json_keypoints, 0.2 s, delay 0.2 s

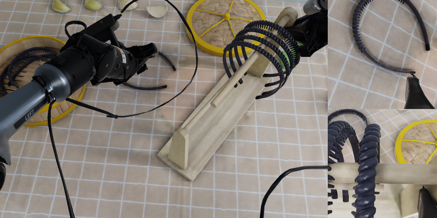R 544 -187 194, 42 67 -62, 86 -52 2, 11. L 470 119 118, 54 -18 -82, 35 -84 42, 24. Camera 6 0 753, 50 6 -86, 12 -99 0
{"right": {"points": [493.7, -267.2, 268.6, 530.1, -179.3, 193.9, 557.0, -195.4, 194.6]}, "left": {"points": [405.4, 140.3, 216.5, 477.8, 100.3, 126.9, 462.3, 137.0, 108.7]}}

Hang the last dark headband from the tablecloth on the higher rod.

{"right": {"points": [493.5, -267.3, 268.5, 532.2, -180.7, 193.9, 554.7, -194.2, 194.5]}, "left": {"points": [436.3, 144.4, 210.4, 494.8, 122.4, 105.6, 466.4, 153.6, 92.5]}}
